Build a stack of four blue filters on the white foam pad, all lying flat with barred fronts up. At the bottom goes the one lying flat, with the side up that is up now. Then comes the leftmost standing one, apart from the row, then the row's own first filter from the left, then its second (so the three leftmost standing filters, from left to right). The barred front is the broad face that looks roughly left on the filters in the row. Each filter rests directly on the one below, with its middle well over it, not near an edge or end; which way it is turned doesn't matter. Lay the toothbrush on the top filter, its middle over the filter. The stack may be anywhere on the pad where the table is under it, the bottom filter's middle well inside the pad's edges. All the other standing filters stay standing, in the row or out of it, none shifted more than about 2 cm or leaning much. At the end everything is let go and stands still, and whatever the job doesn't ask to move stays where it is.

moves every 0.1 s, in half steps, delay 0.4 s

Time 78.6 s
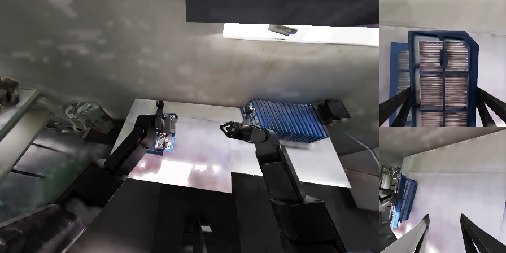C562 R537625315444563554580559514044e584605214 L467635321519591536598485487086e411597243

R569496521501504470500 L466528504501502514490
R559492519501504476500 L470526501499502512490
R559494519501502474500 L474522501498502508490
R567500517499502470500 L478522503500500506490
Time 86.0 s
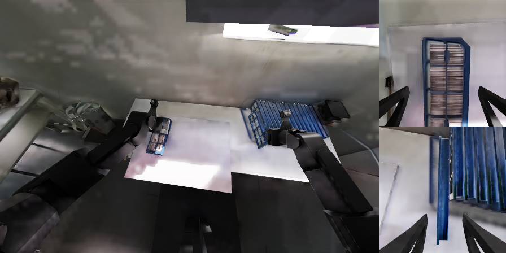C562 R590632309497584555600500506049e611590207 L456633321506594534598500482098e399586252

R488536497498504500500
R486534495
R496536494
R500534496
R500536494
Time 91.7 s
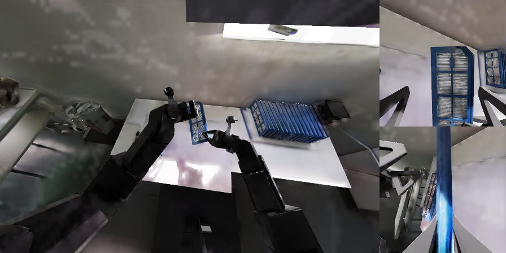C562 R512625307425540552556581520017e572608207 L494614327541574553587450502098e427602250

R482490505500500508490
R482488505502500508490
R480490503502500508490
R488494503
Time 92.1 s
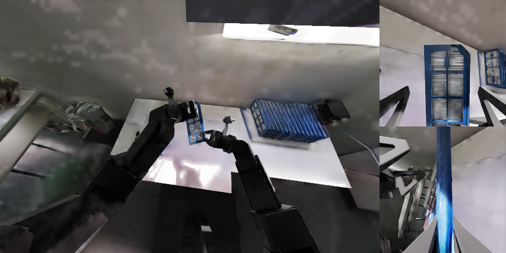C562 R509624307423537552553583520017e571608208 L494614327541574553587450502098e427602250

R494492504
R496492504
R496492504
R496492504
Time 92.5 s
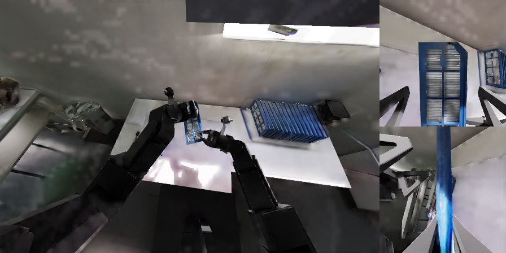C562 R506624307421534552550584520017e569609208 L494614327541574553587450502098e427602250

R496490504
R498492504
R498494502
R500496502
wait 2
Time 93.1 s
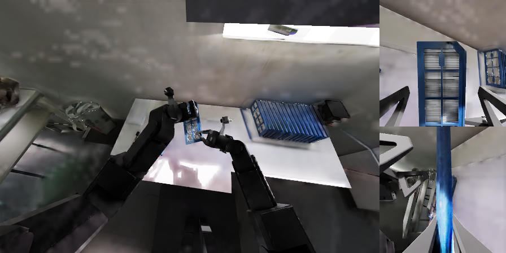C562 R505624307421533552549585520017e568609209 L494614327541574553587450502098e427602250

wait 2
L502510500498502500500
L504520500
L506532500494500500500
L508532500494500500500
L508524502
L508520500
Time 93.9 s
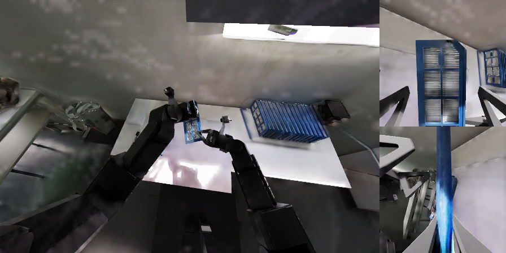C562 R505623308421532552548585521017e568609209 L494615327542574553587450500098e427602250

L510520500
L512520499
L512520499
L512516497
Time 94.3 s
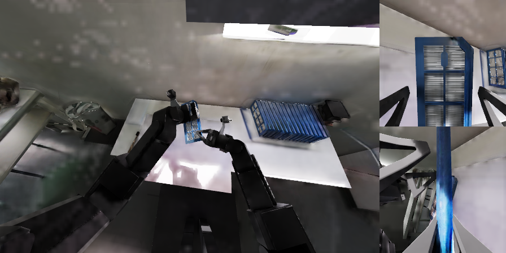C562 R505623308421532552548585521017e568609209 L496619328541574553587451501098e429603249

L508512496
L504508496
L502508496
L502508496
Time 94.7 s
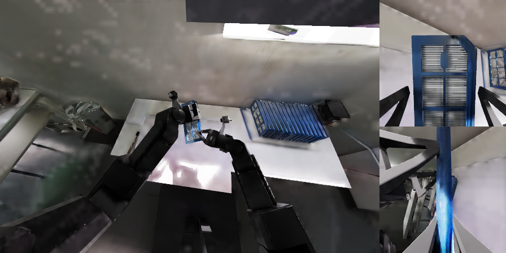C562 R505623308421532552548585521017e568609209 L497621329541574553587451502098e430604249

L500504498
hold
hold
hold
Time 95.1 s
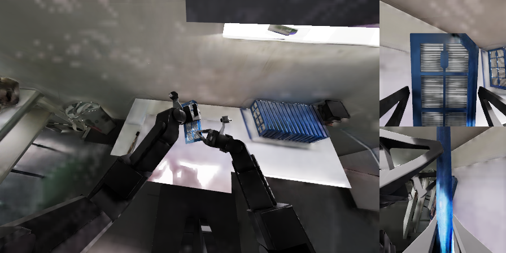C562 R505623308421532552548585521017e568609209 L497622329541574552587450502098e430604249

L500500500498502500473
L500500500498502500473
L498498504500500502485
L498498502500500502486
L498500500500500502486
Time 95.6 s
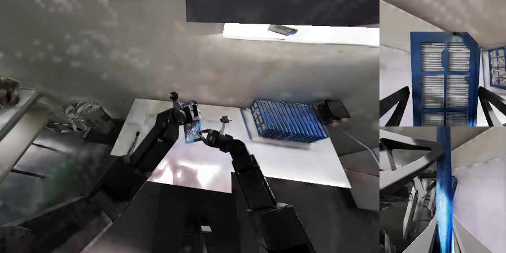C562 R505623308421532552548585521017e568609209 L498622328542575552587450502092e430604249

L498502500500500500486
R500498500500500500528 L500500500
R500498500500500500528
R500500498500500500523
L498494502
L498494502
L498494502
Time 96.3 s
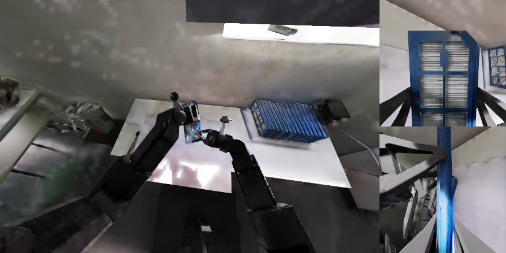C562 R505623308421532552548585521031e568609209 L498623328542575551587450502086e431604249

L498494502
R514492499 L484502501500500502490
R528484501 L470508499
R550470502 L444514497498504510490
R570460503 L422522492495506518490
R574462503504500496500 L413520488495508524490
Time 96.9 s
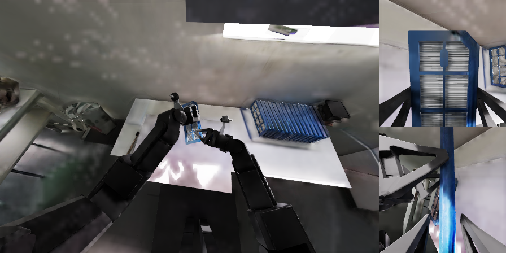C562 R505623308421532552548585521044e569609209 L498623328542575551587450502086e430603249

R564466503 L419514488495512528490
R540476502 L448502492499510520490
R522486501 L450502492499510520490
R510492500 L442498493497514526490
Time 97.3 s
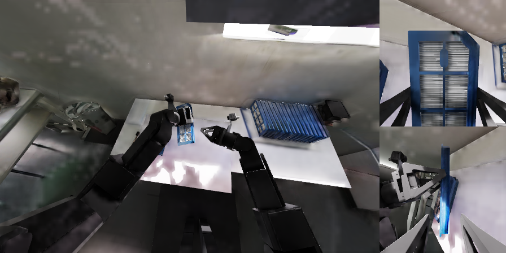C562 R513618308420531551546587520044e572608208 L488627327538580547590457500086e423601248

R510494500 L444496501499510522490
R510494500 L440496503501510522490
R510496500 L442502495497514526490
R508496500 L444502497499510522490
